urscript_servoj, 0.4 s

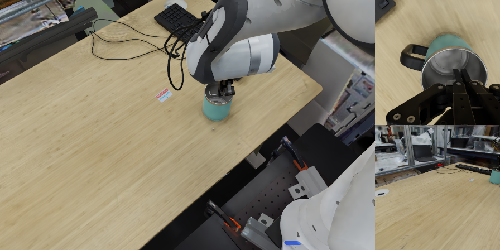R joints 12 12 -22 -149 19 161 -89, 419 -104 123, 0 1 -100, -86 51 1, 5. Camera 117 286 842, 35 -29 -89, -64 -77 0
servoj([0.2018, 0.2028, -0.3909, -2.6076, 0.3238, 2.8024, -1.5472])
rq_move(242)

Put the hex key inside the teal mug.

servoj([0.1432, 0.3030, -0.3092, -2.5709, 0.4245, 2.8663, -1.6401])
rq_move(254)
